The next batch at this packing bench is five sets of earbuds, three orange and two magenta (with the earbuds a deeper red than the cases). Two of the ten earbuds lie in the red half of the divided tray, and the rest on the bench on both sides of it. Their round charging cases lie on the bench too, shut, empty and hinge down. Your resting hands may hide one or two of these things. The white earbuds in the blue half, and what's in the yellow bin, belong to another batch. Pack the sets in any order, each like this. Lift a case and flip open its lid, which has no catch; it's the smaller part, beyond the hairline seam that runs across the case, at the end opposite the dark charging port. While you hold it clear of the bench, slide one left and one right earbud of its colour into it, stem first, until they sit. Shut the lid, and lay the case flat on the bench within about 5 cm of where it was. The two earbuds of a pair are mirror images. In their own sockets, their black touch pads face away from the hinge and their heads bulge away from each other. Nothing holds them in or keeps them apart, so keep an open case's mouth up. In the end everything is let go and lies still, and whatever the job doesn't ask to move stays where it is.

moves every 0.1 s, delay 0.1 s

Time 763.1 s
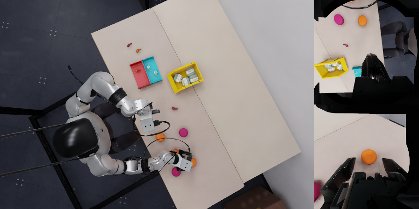C585 R545763195574563477469501405067e469739193 L490722255507598481403502475000e449674285

R508507496
R508507496
R506506496
R505505496
R505504497
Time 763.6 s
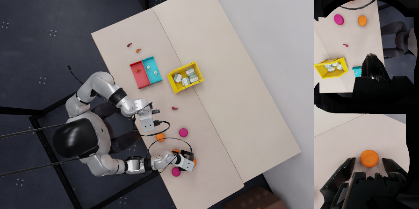C585 R548767195574563476469501405067e471738194 L490722255507598481403502475000e449674285

R506504497
R505502497
R503502497
R503501498
R503500499499500499460
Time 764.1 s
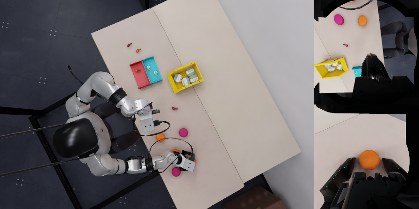C585 R549769194574563476469500405067e472738194 L490722255507598481403502475000e449674285

R502499499499500500460
R501498498499500500460
R501498499500500500460
R501498499500500500460
R501498499500500500460
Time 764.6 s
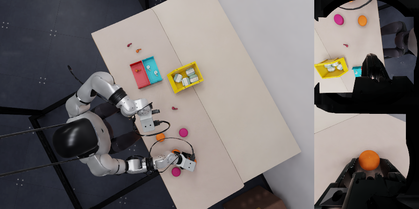C585 R549769194574563476469500405049e472738194 L490722255507598481403502475000e449674285

R501498499
R501498499
R501498499
R501498499
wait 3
R499496500
R498492499
R496480501502494497490
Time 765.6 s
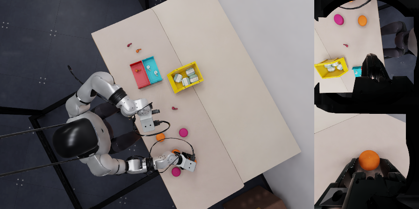C585 R550768193574563476469500405049e472737193 L490722255507598481403502475000e449674285

R494473501504489494490
R492466505506483492490
R493463509508480491490
R490467513509479491490
R487472517510479491490
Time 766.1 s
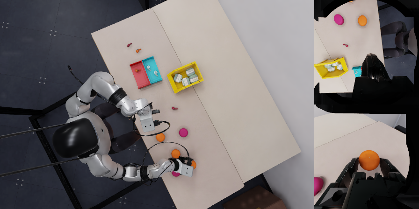C585 R547757193582557495489507401049e467737185 L490722255507598481403502475000e449674285

R482480522510480491490
R479484525509480490490
R477486528509480490490
R477486529509480489490
R477488529510481489490
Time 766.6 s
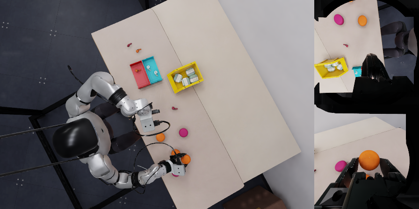C585 R538751203584546528522519404049e458737177 L490722255507598481403502475000e449674285

R477489528509481489490
R476490527508481490490
R475490526508480490490
R475491526508480490490
R475492526508481490490
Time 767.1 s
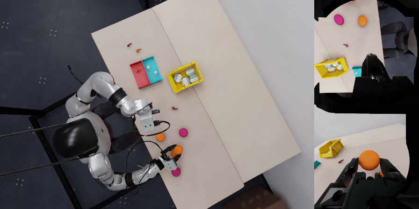C585 R527747216576529558553526419049e450738175 L490722255507598481403502475000e449674285

R474492526508481490490
R473493526508481491490
R473495525508481491490
R474497524508481492490
R474497523507481492490
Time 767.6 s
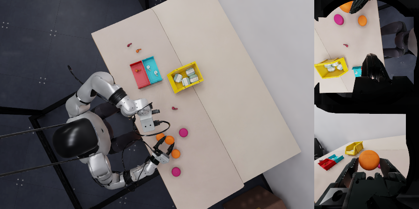C585 R516743229556511582578525443049e447740176 L490722255507598481403502475000e449674285

R473496524507481492490
R472496524508481492490
R473497524508481492490
R473497524508481492490
R472497524507480492490
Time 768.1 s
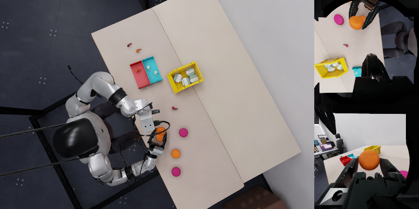C585 R504740240529494596594518472049e449742180 L490722255507598481403502475000e449674285

R473498524507481493490
R474498523507482493490
R476498521507483494490
R479497518506485495490
R487499511504491497490
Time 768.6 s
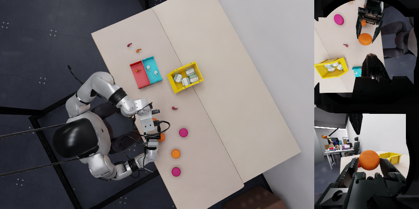C585 R494738251499482598600507502049e454744186 L490722255507598481403502475000e449674285

R490497509503492498490
R490494510504491497490
R491492511504490497490
R492492509504491498490
R495493506503493499490
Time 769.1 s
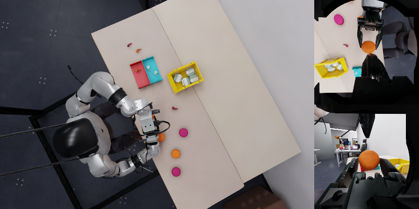C585 R490735256483478596598500518049e458744190 L490722255507598481403502475000e449674285

R496493505504494500490
R497495504503496501490
R498497502502497501490
R498499501
hold
